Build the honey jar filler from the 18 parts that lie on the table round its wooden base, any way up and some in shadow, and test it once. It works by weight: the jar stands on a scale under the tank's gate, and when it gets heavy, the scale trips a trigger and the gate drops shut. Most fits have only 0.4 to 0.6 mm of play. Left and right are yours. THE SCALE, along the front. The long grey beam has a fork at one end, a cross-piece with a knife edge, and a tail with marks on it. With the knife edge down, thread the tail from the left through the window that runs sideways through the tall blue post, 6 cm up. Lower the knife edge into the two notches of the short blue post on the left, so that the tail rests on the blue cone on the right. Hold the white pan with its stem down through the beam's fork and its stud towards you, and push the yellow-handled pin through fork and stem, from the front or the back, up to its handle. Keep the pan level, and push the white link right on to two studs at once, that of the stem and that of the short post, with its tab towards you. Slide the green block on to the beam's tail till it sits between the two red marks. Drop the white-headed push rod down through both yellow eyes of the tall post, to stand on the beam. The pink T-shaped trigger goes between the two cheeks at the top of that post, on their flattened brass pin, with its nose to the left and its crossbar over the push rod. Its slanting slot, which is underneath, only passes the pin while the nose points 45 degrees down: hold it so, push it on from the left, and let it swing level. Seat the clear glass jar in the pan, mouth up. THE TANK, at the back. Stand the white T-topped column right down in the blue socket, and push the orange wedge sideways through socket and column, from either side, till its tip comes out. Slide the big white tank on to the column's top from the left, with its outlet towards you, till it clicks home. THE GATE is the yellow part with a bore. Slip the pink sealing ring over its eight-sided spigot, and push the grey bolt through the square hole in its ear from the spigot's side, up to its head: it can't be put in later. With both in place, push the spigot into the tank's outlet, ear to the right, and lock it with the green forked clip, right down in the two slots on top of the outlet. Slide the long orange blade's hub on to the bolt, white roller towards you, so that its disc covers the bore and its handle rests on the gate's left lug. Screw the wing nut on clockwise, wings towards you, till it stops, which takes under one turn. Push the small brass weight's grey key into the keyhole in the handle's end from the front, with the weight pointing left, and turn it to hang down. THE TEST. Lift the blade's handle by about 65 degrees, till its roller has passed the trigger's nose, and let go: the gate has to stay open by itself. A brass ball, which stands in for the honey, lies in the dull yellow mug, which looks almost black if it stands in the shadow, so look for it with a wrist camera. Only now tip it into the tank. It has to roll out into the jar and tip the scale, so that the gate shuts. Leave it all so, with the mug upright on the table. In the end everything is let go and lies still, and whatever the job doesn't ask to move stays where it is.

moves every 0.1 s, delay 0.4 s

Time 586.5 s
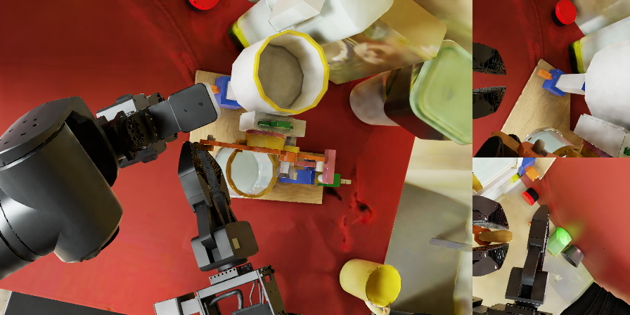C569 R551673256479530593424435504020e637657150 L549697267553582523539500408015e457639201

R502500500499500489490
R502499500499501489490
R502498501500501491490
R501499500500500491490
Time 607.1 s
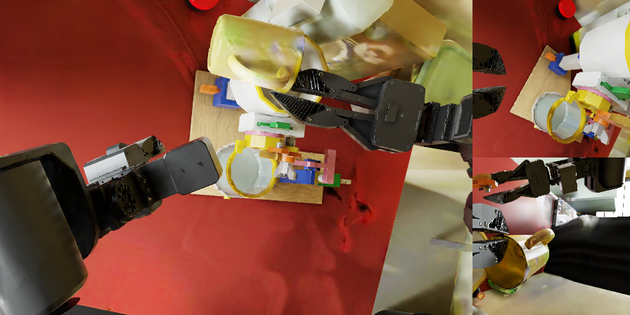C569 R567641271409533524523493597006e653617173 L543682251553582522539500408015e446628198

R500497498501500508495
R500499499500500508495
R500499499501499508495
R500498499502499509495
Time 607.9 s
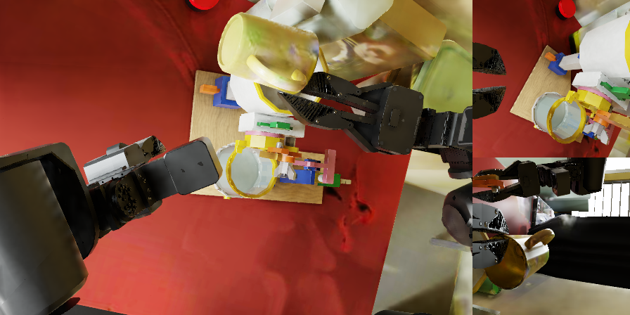C569 R569640271404513526525494597006e651626171 L543682251553582522539500408015e446628198

R499499499500500505495
R498499499
R498497499
R498497500
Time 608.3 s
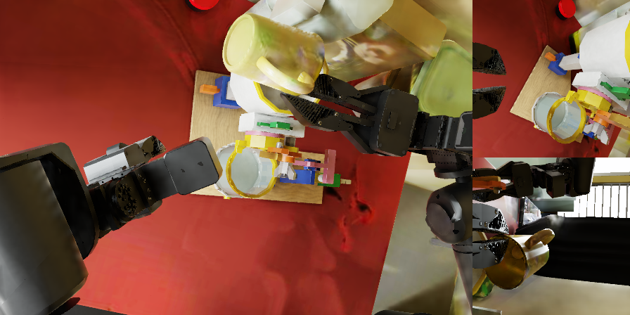C569 R570640271403502525525495597006e650630170 L543682251553582522539500408015e446628198

R498498500
R499498500
R499499500
hold
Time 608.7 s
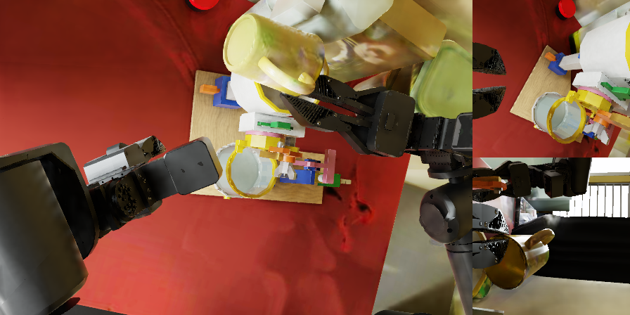C569 R570640270403502526526496597006e649631170 L543682251553582522539500408015e446628198

hold
hold
hold
hold
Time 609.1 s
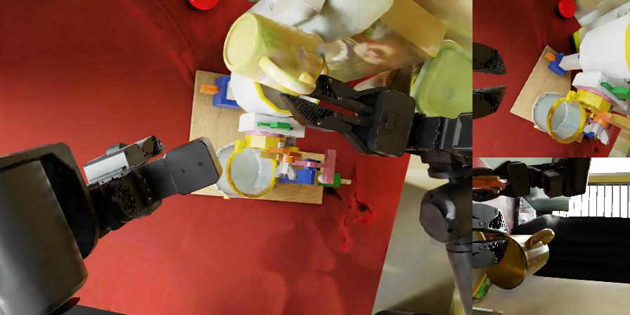C569 R569640270403501526526495597006e649631170 L543682251553582522539500408015e446628198

hold
hold
hold
hold
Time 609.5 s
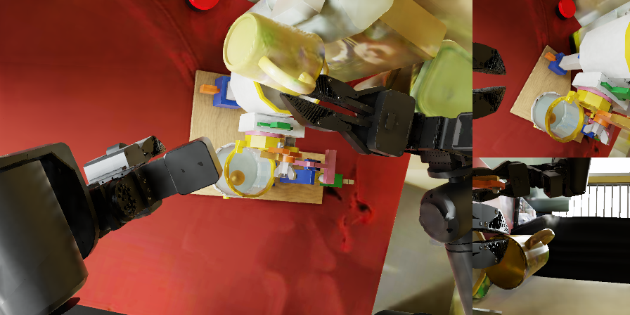C569 R569640270403501526525495597006e649631170 L543682251553582522539500408015e446628198

hold
hold
R503499497502500500495e502501497
R515496490507500498495e508505490
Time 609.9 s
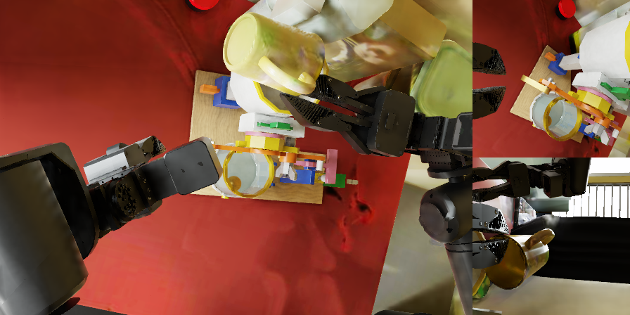C569 R569640270403501526525495597006e649631170 L543682251553582522539500408015e446628198

R531495480513500495495e517509478
R548494472519501492495e524511467
R558496463523501486495e528511458
R565502455525501480495e530509451
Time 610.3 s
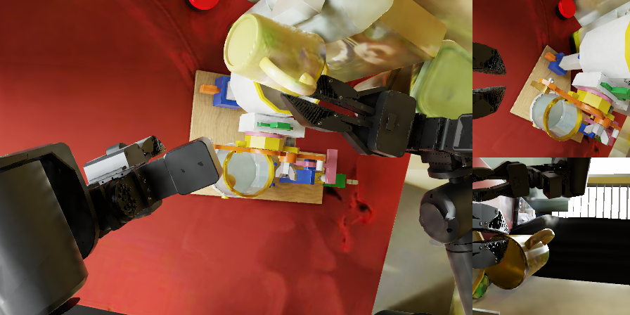C569 R572639267403502525524488596006e652632166 L543682251553582522539500408015e446628198

R568507450525500474495e530504446
R568514449523500468495e528498445
R565517451521500465495e525492447
R561518455517499464495e522488452
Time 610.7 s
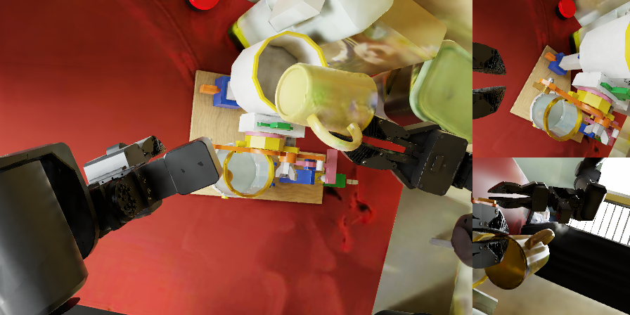C569 R595638251405517526515451586006e661634150 L543682251553582522539500408015e446628198

R553518461512499467495e517486460
R542513471508499473495e512487470
R526508482504499483495e507491482
R511502493501500494495e503496492
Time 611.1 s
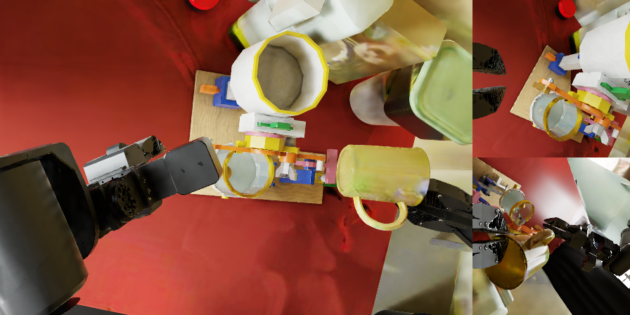C569 R620646232422553534482430569006e670632133 L543682251553582522539500408015e446628198

R503501498
hold
hold
hold
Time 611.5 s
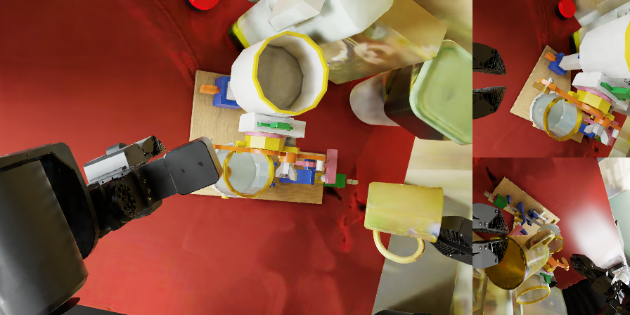C569 R629648226433565536467431565006e673629125 L543682251553582522539500408015e446628198

hold
R501504498501500498495e500500498
R502514492502497493495e500502494
R505528483503494486495e499504490
R509540475503491479495e498505485
R513547467503489475495e498505481
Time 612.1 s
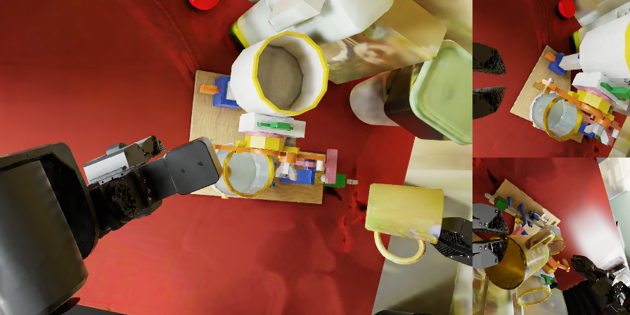C569 R629649226434566536467431565006e673629124 L543682251553582522539500408015e446628198

R518551462503487472495e497505478
R525552459502485469495e497505477
R531548459501485469495e497503478
R534541461500485470495e497501478
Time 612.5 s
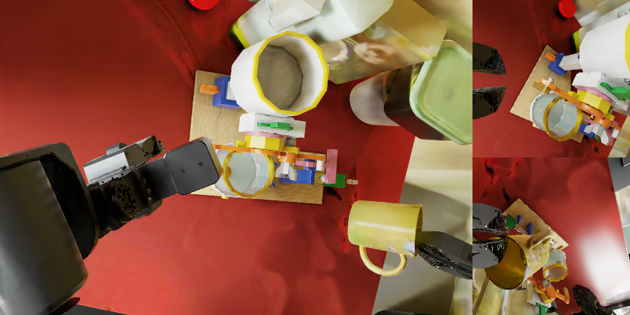C569 R634666215454583532437444554006e673631118 L543682251553582522539500408015e446628198

R535533464499486472495e497500480
R531525469498488476495e498500483
R526517476498491482495e498499486
R516509485499495489495e499499491
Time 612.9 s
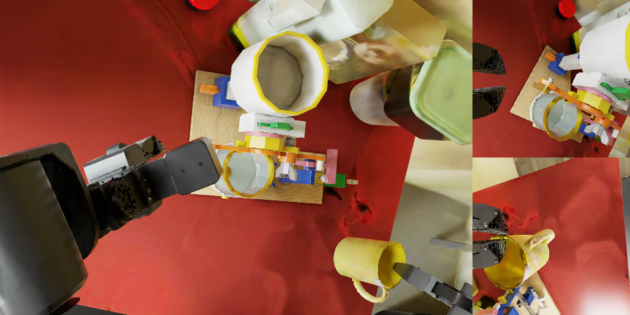C569 R645683201484595528411474538006e672632111 L543682251553582522539500408015e446628198

R507503494500499495495e500499496
R502501498
hold
hold
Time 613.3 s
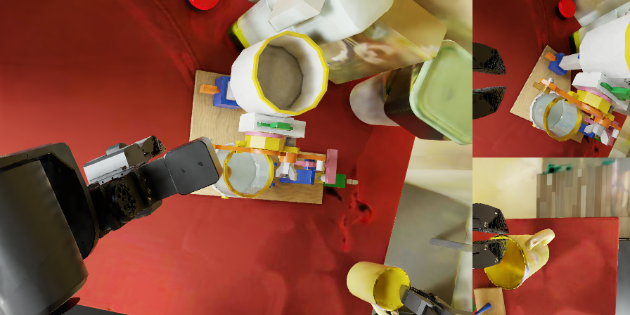C569 R655690191506597525403499525006e671632105 L543682251553582522539500408015e446628198

hold
hold
hold
hold
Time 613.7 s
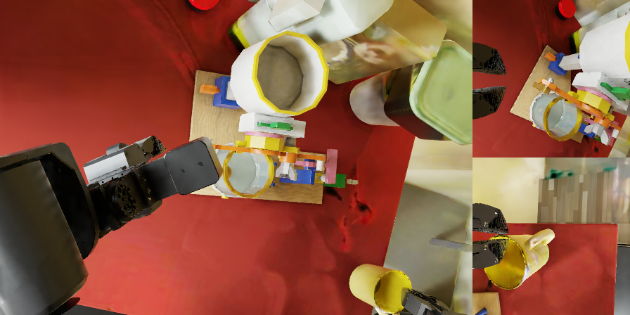C569 R656691191507596525403500526006e671632104 L543682251553582522539500408015e446628198

R500501500
R500502500500500501495
R500503501
R500503501e502495499
R499503501500500501495e502495499
R499504498
R498506497499499502495
R498506498
R499505499
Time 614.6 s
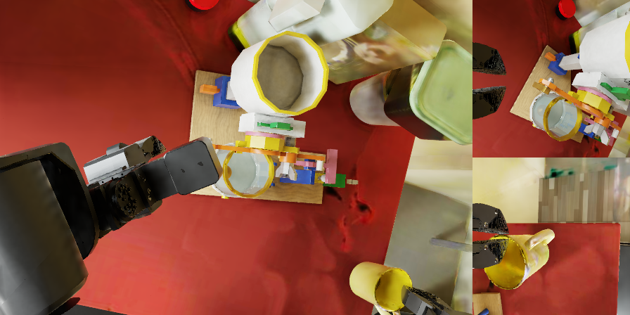C569 R656691192506596526403499526006e671631104 L543682251553582522539500408015e446628198

R499504500501500501495
R499504500
R499503500500501502495e501498498
R499503501e502496498
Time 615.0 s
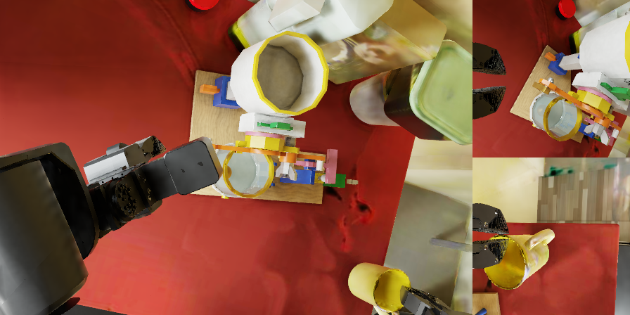C569 R656692191505596526403498525006e671631104 L543682251553582522539500408015e446628198

R501504499
R499505498500500501495
R498505498
R499504500
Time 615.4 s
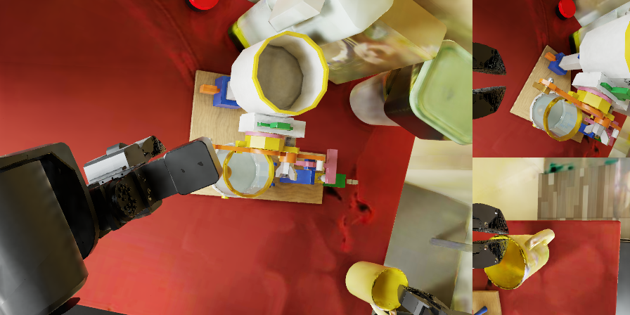C569 R656693192503596527403496526006e671632103 L543682251553582522539500408015e446628198

R500503501500500501495
R499503501e502497499
R499503501501500502495e502496498
R500504499
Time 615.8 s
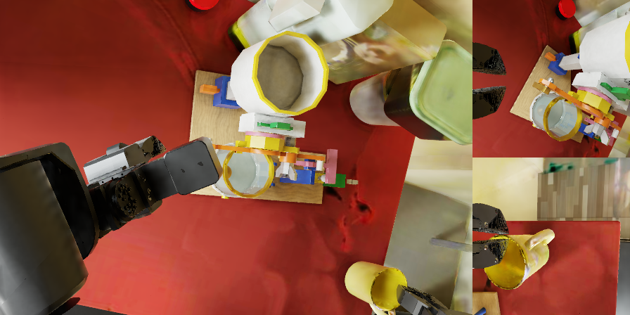C569 R656694191503596527403495526006e671632103 L543682251553582522539500408015e446628198

R500504498
R500503500
R499503500500500502495
R499503500
